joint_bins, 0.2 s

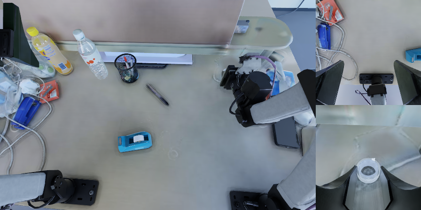R joints 8 120 38 73 6 1, 478 -260 33, 99 3 -16, 3 -100 1, 39. L joints 11 86 110 -87 5 9, 276 355 295, 45 0 -90, 1 -100 1, 87. Camera 54 2 543, 45 5 -89, 7 -100 -3

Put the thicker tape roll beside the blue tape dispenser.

130 116 118 125 104 123 0 128 128 128 128 128 128 255
